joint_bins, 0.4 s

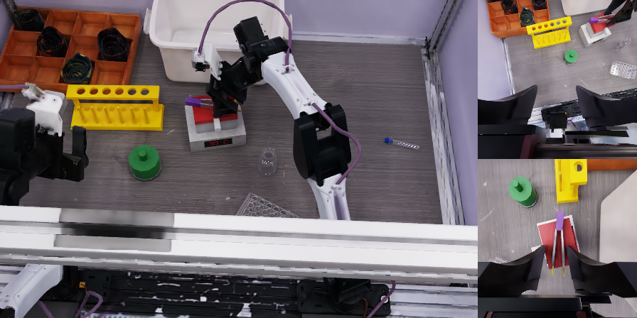R joints 25 131 122 -58 -41 -53, 425 -4 130, -1 73 -69, 100 -3 -5, 49. L joints -9 42 70 -67 1 1, 176 276 291, 77 -14 -63, -18 -98 0, 86. Camera -391 -88 1284, 50 2 -87, 5 -100 0

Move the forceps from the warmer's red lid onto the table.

129 129 127 131 129 129 142 128 128 128 128 128 128 255
